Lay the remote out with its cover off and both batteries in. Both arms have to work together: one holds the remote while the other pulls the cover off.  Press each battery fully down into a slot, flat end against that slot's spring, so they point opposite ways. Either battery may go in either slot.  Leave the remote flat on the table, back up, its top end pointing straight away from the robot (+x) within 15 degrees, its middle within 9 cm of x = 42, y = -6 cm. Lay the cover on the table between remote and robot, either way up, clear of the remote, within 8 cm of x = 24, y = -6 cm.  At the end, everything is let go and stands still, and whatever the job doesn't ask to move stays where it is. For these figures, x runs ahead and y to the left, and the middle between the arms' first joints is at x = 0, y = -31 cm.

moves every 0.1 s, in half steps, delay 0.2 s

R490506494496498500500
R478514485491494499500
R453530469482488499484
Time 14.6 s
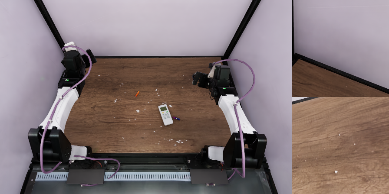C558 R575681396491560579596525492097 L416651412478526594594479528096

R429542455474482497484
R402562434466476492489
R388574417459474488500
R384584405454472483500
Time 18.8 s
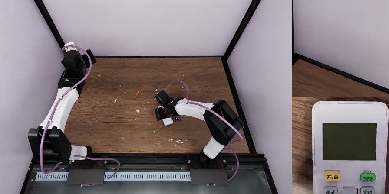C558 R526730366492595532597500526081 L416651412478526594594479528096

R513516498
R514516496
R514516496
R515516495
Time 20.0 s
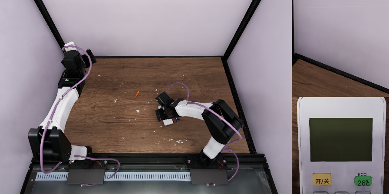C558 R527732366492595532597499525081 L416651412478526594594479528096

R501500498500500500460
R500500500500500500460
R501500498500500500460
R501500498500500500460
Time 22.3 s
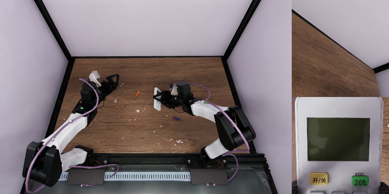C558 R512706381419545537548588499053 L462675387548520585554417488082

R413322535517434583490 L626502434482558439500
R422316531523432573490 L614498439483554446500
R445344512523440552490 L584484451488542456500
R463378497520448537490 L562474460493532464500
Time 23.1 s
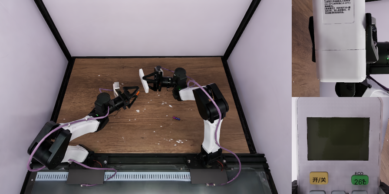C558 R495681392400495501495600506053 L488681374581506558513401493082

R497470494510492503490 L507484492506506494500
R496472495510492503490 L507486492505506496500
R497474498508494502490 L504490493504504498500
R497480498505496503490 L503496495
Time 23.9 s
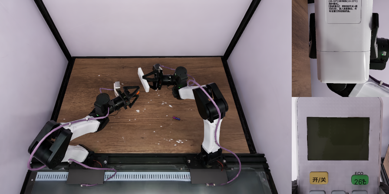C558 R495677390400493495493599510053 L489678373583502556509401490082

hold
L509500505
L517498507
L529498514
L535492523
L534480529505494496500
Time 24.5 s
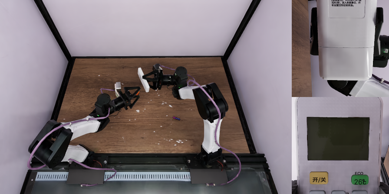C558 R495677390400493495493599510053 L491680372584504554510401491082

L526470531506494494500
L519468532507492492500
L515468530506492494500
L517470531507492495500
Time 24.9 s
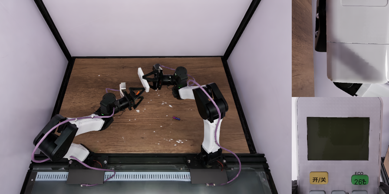C558 R495677390400493495493599510053 L496682373585505553511401493082

L518472529507494495500
L515474527506494497500
L511474525505494496500
L511472525505494496500
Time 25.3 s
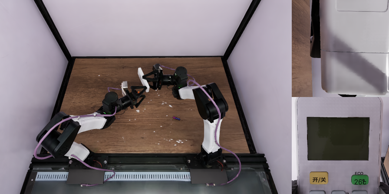C558 R495677390400493495493599510053 L498681375584505554510401492082

L509474524505494496500
L506478522505494496500
L503480518505494496500
L502476517506494497500
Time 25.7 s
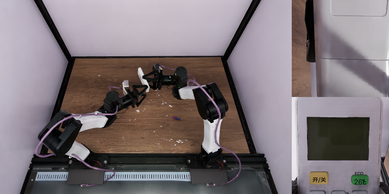C558 R495677390400493495493599510053 L499681376584504554510401492082

L502476517506494497500
L502478517505494496500
L503480515504494498500
L501486510
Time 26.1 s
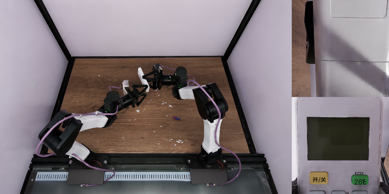C558 R495677390400493495493599510053 L500680377584503555509401491082

L501494505
hold
hold
hold
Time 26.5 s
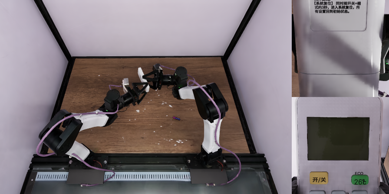C558 R495677390400493495493599509053 L500678378583501556508401490082

hold
hold
hold
hold
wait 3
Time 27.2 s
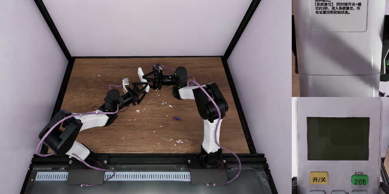C558 R495677390400493495493599509053 L500678378582502557509401490082

hold
hold
L501498498500502500463
L501498498500502500463
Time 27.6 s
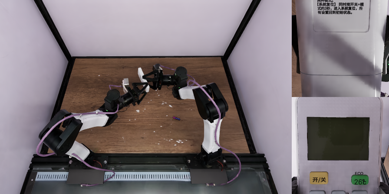C558 R495677390400493495493599509053 L500678378582502557509401491082

L500498500500502500476
L498498499501500498493
L498498499501500498493
L498498499501500498493
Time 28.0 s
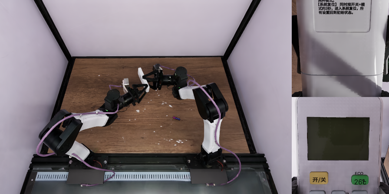C558 R495677390400493496493599509053 L500678378582502557509401491052

L499498497
L500498496
L503500488
L507500481
L511502469
L513504457
L518506441
R500500504 L522508430502506501490
R499498506 L521508431503506502490
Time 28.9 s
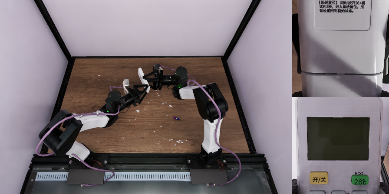C558 R495677390400493494493599509053 L501679376581502559509401492052

R496498502 L511506444
R496500500 L504508461
R496500495 L494508474503494502490
R496500495 L488506489503492502490
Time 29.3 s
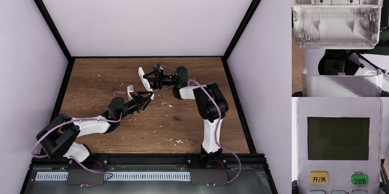C558 R495677391400493497493599509054 L507679366585502553508401491052

R498500496 L485506494503494502490
L486506496504494500490
L486506496
L486506496
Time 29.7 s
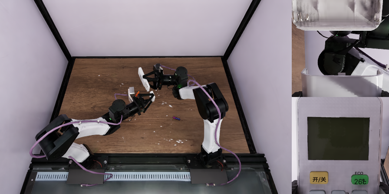C558 R495677391400493497493599509054 L507679365584502554508401491052

L487508495
L489506496
L495498497
L498494499
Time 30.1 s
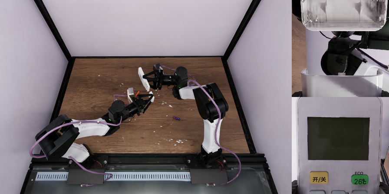C558 R495677391400493497493599509054 L506681364583503556509401491052

L501494498
hold
hold
hold
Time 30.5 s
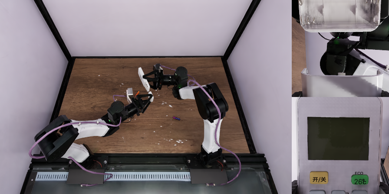C558 R495677390400493496493599509054 L505680364583501556509401489052

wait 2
L489510498498498508490
L478516499497494517490
L451534497497488537490
L428554497494482554490
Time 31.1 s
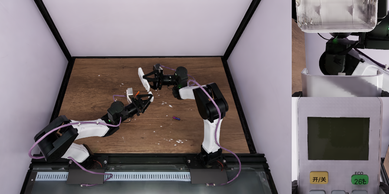C558 R495677390400493496493599509054 L505679364583501556510401488052

L403584497490478577490
L383612499483474594490
L371638500476476606490
L364646496470480612490
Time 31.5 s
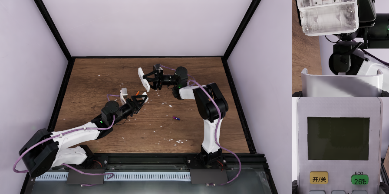C558 R495677390400493496493599509054 L494679362576516563531406487052

L362638492466488612490
L356630486462494610490
L352626480455504606490
L349624473451510601490
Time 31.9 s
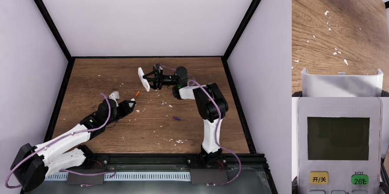C558 R495677390400493496493599509054 L475696362552555565572431501052

L350628469441518595490
L353628463435524589490
L369614464436528574490
L388600463440530560490
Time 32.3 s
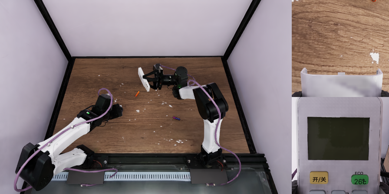C558 R495677390400493496493599509054 L454714361521585548595471511052

L420578470455526541490
L446560478467520529490
L470538487479514516490
L481530489485506510490
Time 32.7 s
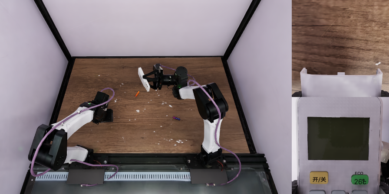C558 R495677390400493496493599509054 L440727357503597525600496503052

L486522492490502506490
L488518493493498505490
L488518489491498504490
L487518486488496505490
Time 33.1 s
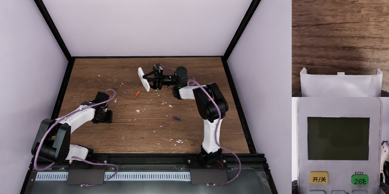C558 R495677390400493496493599509054 L439729358502597524600498499052

L487518483488496505490
L486518480488496505490
L486516480488496505490
L488516481489496503490
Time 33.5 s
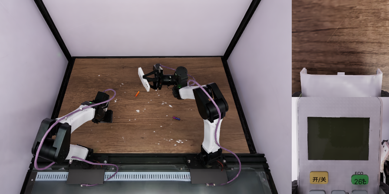C558 R495677390400493496493599509054 L439730358502597524600499498052

L490512485489496503490
L494508487492498502490
L496502491
L500498496
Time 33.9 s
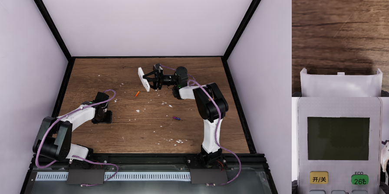C558 R495677390400493496493599509054 L438732357500598520600500500052

hold
L501496503
L502496504
L502496504
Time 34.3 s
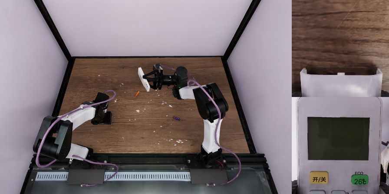C558 R495677390400493496493599509054 L437732356499598518600501500052

L501496505
L501496505
L501496505
L502496504
L501496505
L501496505503500499528
L502496504503500499528
L502496504503500499523
L502496504
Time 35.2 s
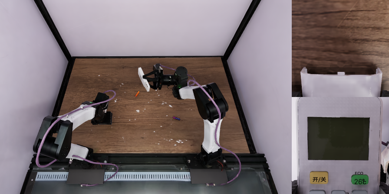C558 R495677390400493496493599509054 L437732356499598518600501500078

L502496504
L502496504
L502498504
L501490503
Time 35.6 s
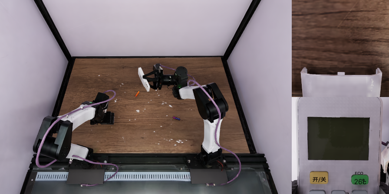C558 R495677390400493496493599509054 L437732356499598518600501500080

L501482503
L502468504
L502458504502498497500
L510448510504494486500
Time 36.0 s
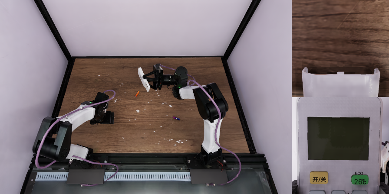C558 R495677390400493496493599509054 L438730356500598520600500500080

L515444513503490474500
L531436530507486451500
L548432541511484433500
L569424553514486416500
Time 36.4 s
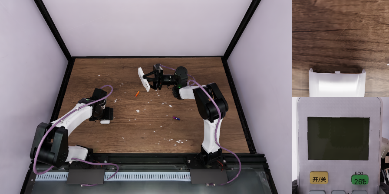C558 R495677390400493496493599509054 L438721361506596526600492505080

L587412566516488403500
L601398581520496394500
L608386590521502387500
L614380595518516385500
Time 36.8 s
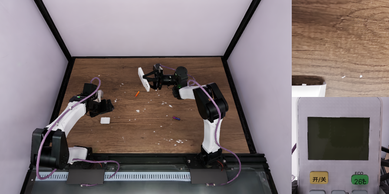C558 R495677390400493496493599509054 L445711368537586535589456513080

L620374597515526386500
L625362600515540391500
L629352597515550393500
L621354586514558407500
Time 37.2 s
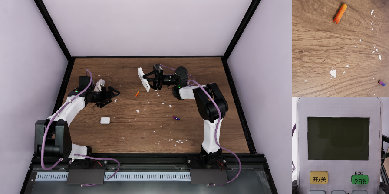C558 R495677390400493496493599509054 L461696386577552538553416507080

L612362569513562417500
L590386540512556440500
L567410520510548455500
L538440499509536473500
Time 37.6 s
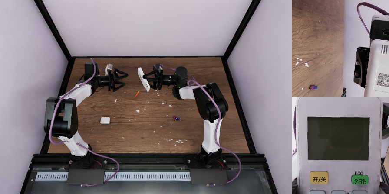C558 R495677390400493496493599509054 L476680400596518522520402496080

L521464491507526483500
L510484487505518491500
L509494489503514495500
L508500491502512497500
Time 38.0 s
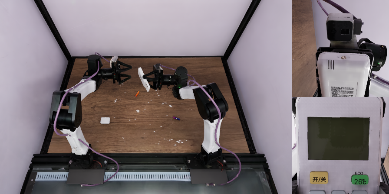C558 R495677390400493496493599509054 L479674401598510515511401493080

L507500492502512497500
L506502494502510497500
L505504496501506498500
L502504497
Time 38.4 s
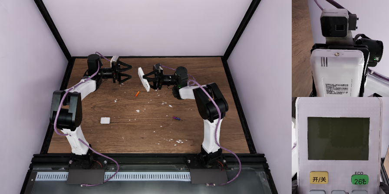C558 R495677390400493496493599509054 L479673400599508511509401491080

hold
hold
hold
hold
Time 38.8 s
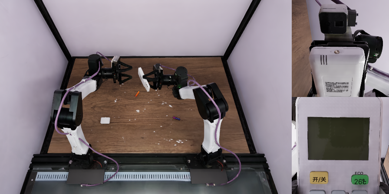C558 R495677390400493496493599509054 L480673400599508509509401491080

L509504501
L520506502501500498500
L533508503
L540512507
L537516508
L526514511498492499500
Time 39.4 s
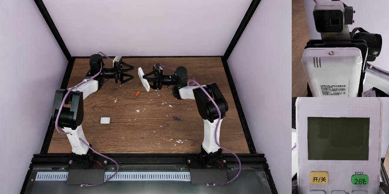C558 R495677390400493496493599509054 L484673399600507506507401489080

L520510514498492499500
L515510513498492499500
L515514513496492500500
L518512513496492500500
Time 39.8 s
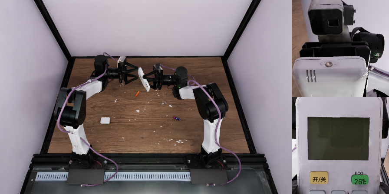C558 R495677390400493496493599509054 L488673399600506506506401488080

L516510512497492501500
L514508512497492501500
L511508513497492501500
L506506513499492502500
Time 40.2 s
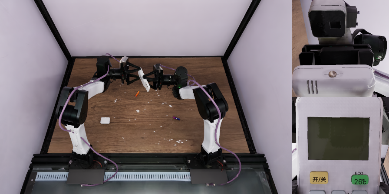C558 R495677390400493496493599509054 L491674399600506505506401489080

L504506514499492502500
L501504514499492502500
L499504513499492502500
L500504512499492502500
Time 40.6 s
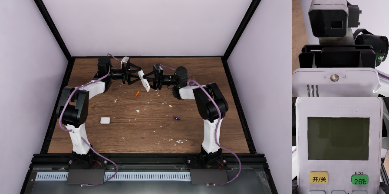C558 R495677390400493496493599509054 L492675399600506505506401490080

L500504512499492502500
L501504510500494500500
L500504507
L500502504
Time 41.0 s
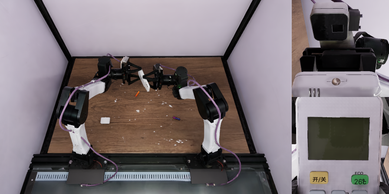C558 R495677390400493496493599509054 L492675400600506508507401490080

hold
hold
hold
hold
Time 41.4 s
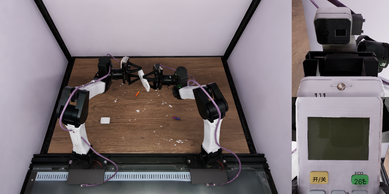C558 R495677390400493496493599509054 L492675401599506509507401490080

hold
hold
hold
hold
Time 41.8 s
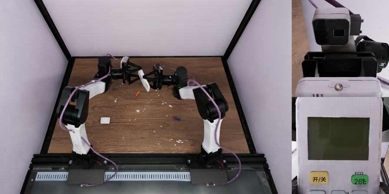C558 R495677390400493496493599509054 L492675401599506509507401490080

L500502500499500502460
L500502500499500502460
L500502500497500501460
L498500499500500500460
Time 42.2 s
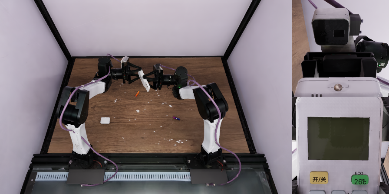C558 R495677390400493496492599510053 L492675401599506509507401490053

L498500499500500500460
L498500499500500500460
R500502500500500500528
R498502499500500500528
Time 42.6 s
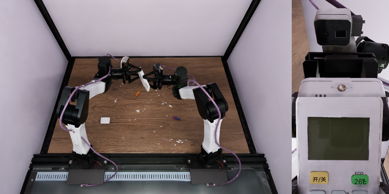C558 R495677390400493496492599510053 L492675401599506509507401490053

R498502499500500500526
hold
hold
hold
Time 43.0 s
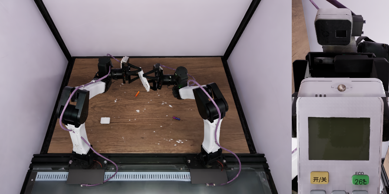C558 R495677390400493496492599510080 L492675401599506509507401490053

hold
R509502501
R518502501
R541508496501506498500 L501502498497500501490
R563516490501510494500 L500504496
R592532477504524481500 L500518493487494506490
R608528461513534473500 L498530487475488511490
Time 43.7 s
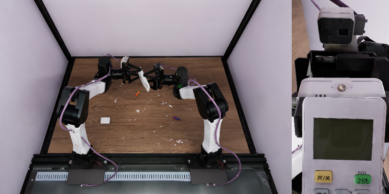C558 R498678391400493499493599510080 L492675401599506509507401491053

R607528442525540452500 L494556478457480522490
R600544438531544435500 L493566468446474529490
R588578440528536412500 L491572460438470540490
R584616438519528395500 L488580456433466549490
